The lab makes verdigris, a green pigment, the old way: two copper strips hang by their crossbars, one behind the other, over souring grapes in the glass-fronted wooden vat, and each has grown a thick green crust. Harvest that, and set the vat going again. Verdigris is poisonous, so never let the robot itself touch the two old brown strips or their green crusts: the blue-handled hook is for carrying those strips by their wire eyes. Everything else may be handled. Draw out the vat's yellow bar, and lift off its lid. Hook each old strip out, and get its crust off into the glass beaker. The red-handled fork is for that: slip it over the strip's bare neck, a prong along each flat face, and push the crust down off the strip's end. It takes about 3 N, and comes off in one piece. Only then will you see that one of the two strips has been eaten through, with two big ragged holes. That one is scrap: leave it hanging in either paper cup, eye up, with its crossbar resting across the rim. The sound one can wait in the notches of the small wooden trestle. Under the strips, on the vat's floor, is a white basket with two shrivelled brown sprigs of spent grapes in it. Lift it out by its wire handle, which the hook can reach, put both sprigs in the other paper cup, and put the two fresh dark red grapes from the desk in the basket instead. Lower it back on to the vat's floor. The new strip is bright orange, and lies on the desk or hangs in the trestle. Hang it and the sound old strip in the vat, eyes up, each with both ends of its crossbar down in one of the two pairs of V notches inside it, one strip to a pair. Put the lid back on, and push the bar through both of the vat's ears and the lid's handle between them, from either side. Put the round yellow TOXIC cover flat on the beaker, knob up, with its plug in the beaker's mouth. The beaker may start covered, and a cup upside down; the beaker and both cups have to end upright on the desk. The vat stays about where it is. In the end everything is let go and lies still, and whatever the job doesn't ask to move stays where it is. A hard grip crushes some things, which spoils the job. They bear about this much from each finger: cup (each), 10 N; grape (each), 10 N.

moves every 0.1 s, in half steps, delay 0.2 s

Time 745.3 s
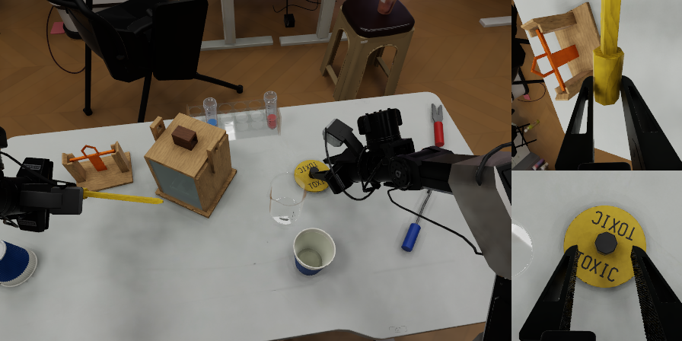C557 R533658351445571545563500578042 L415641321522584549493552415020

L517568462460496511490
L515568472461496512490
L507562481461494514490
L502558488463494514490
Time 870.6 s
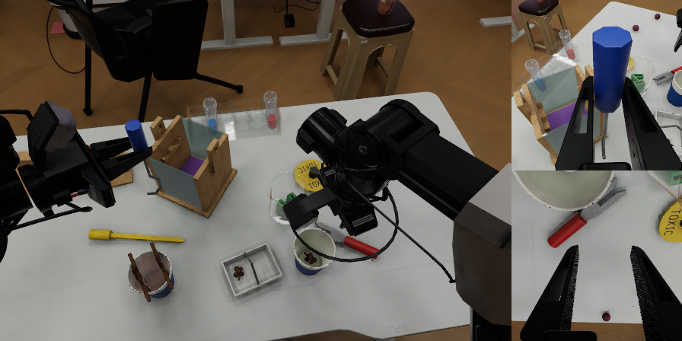C557 R537640316502599514459488591049 L460598320576519562563501422020

R535512543505500495500
R542516552507498493500
R548520561508500491500
R535516543505502493500
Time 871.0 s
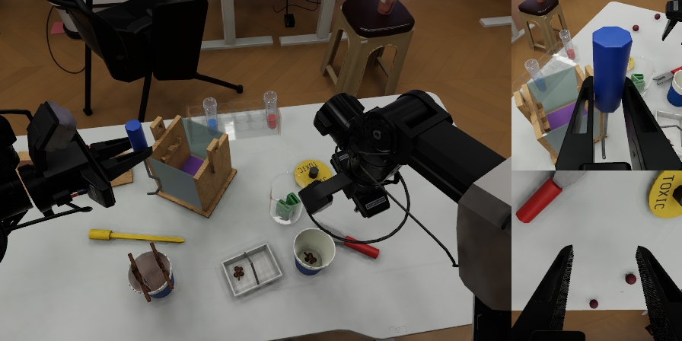C557 R545641326506598520457484589050 L460598320576519562563501422020

R535516543505500493500
R542518550506498491500
R549520557508500491500
R535520543503500492500
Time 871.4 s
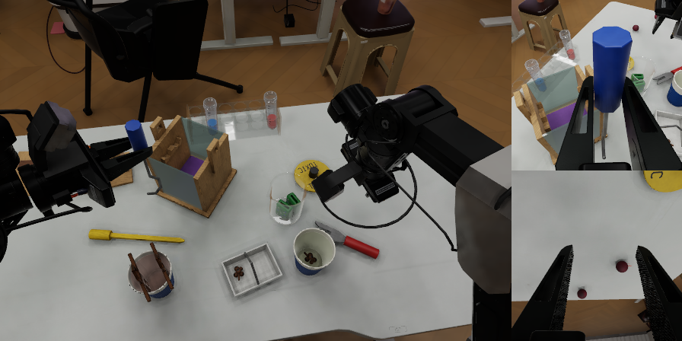C557 R552644335511596524454483587050 L460598320576519562563501422020

R536520541503500492500
R542522550506498491500
R549526557506500489500
R538520541503500492500
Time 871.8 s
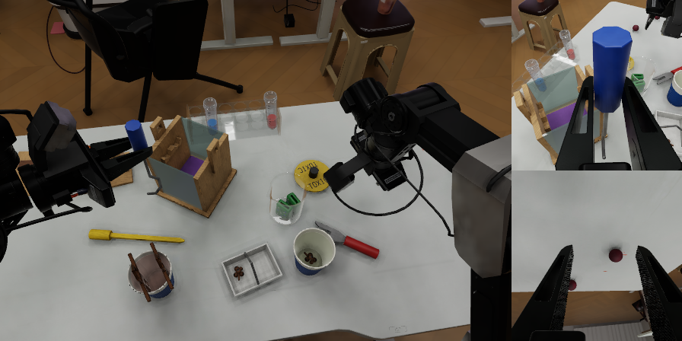C557 R560648344517595528451483586050 L460598320576519562563501422020

R536522539503500492500
R543526546504498489500
R550528551504498487500
R538526539504500490500
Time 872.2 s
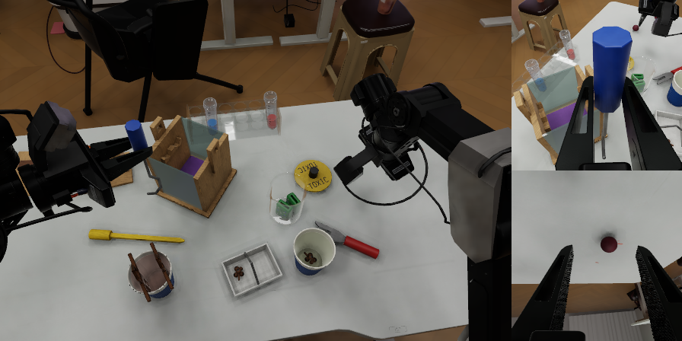C557 R567652353523592531448484584050 L460598320576519562563501422020

R531522530504500490500
R530520525502500490500
R529520523501500492500
R523520518499500492500
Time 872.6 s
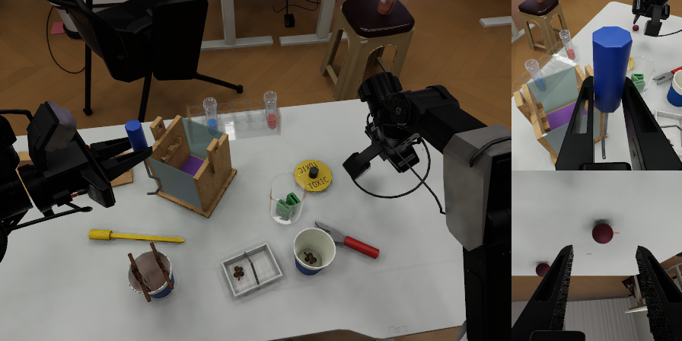C557 R574656360529589534446486583050 L460598320576519562563501422020

R520514516501500494500
R516510513501500496500
R516508513501500496500
R514510511501500496500
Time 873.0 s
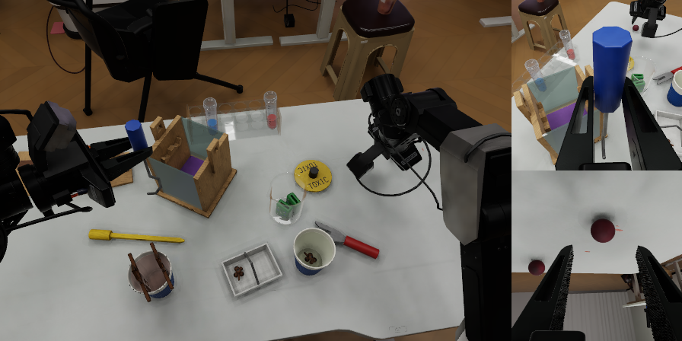C557 R577659363533588535445488583050 L460598320576519562563501422020

R512510510501500496500
R512508510501500496500
R511508508
R508506503
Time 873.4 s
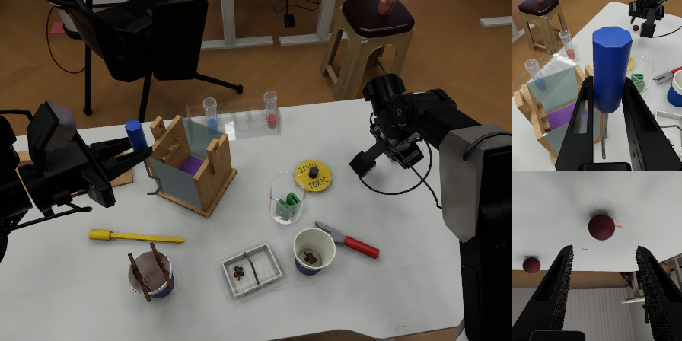C557 R579661365535587535444489582050 L460598320576519562563501422020

R506500501
R504500501
hold
hold
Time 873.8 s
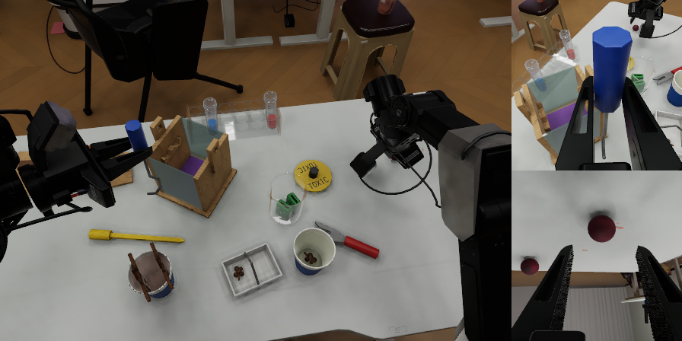C557 R580661365535587535444489582050 L460598320576519562563501422020

hold
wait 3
R505514505
R510526510
R513532508
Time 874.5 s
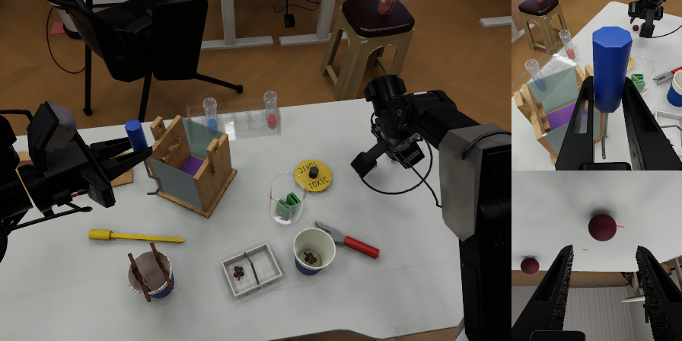C557 R581662366535586537444488582050 L460598320576519562563501422020

R508524503
R504520503
R503518505
R506520503
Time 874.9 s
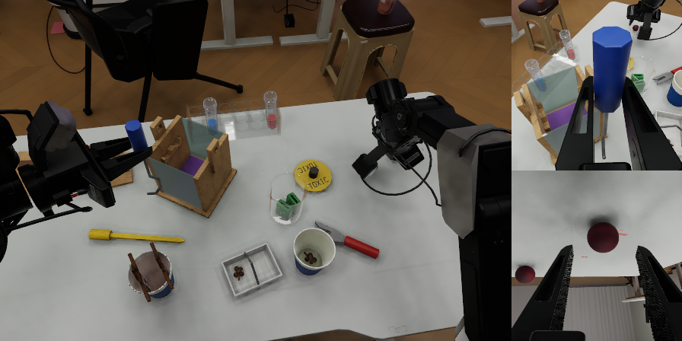C557 R582665368536586536445488582050 L460598320576519562563501422020

R506520501
R506518503
R504516503
R504514503
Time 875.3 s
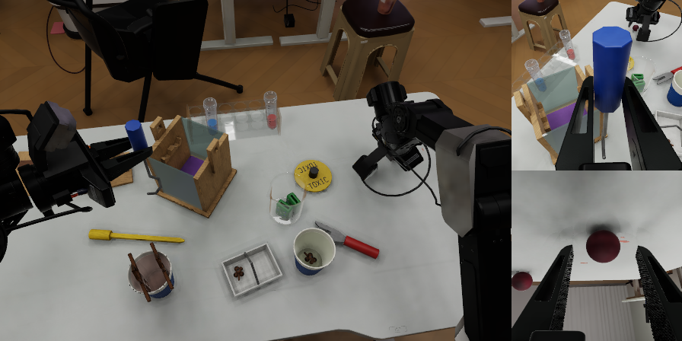C557 R584668369536586536445488582050 L460598320576519562563501422020

R502510500498500500495
R500506498498500500495
R498504498498500500495
R498504500500500500495
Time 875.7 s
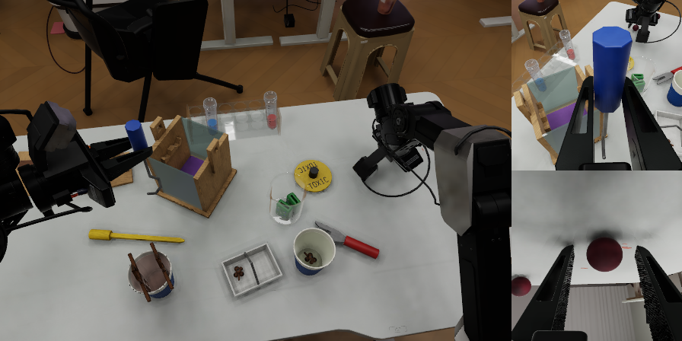C557 R584670369536586536445489583046 L460598320576519562563501422020

R498504500500500500495
R498504500500500500495
R498502498498500500495
R498502498498500500495
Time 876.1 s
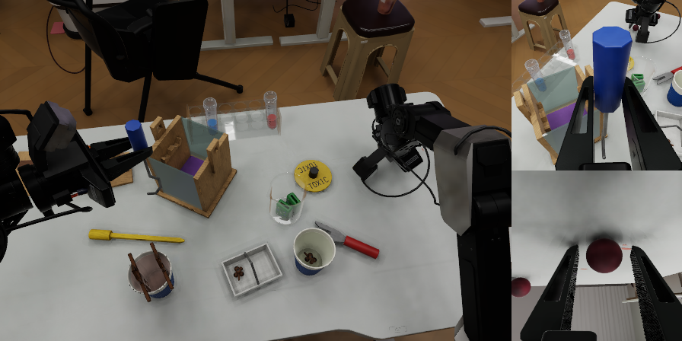C557 R584670369536586536445489583039 L460598320576519562563501422020

R498502500500500500495
R500502500500500500495
R500500500500500500495
R500500500500500500495
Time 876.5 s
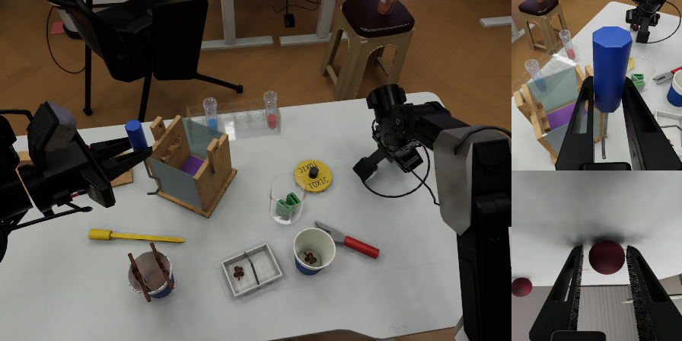C557 R584670369537586535445490583032 L460598320576519562563501422020

R500500500500500500495
R500498500500500500495
R500500500500500500495
R500500500500500500495
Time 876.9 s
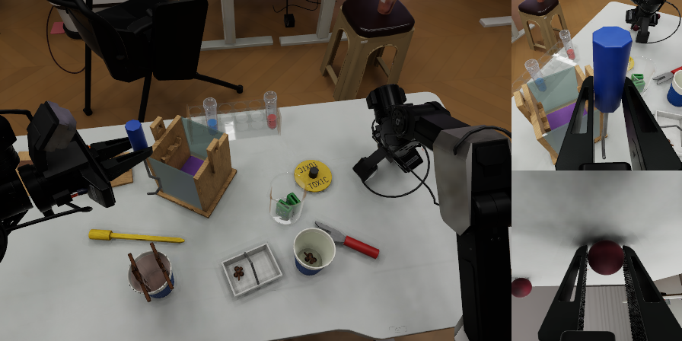C557 R584670369537586535445490583025 L460598320576519562563501422020

R500500500500500500495
hold
hold
hold
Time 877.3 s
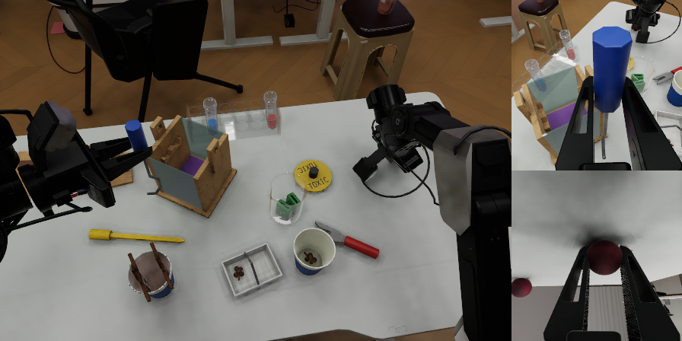C557 R584670369537586535445490583022 L460598320576519562563501422020

R500500500500500500508
hold
hold
hold
R491464490502496502500
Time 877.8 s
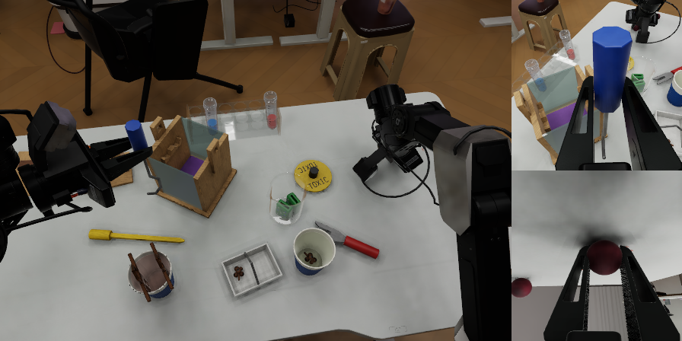C557 R584670368536586535445490583022 L460598320576519562563501422020

R483428479501494504500
R470424462503492507500
R457438456507488509500
R453458445502486511500
R470476460501490506500
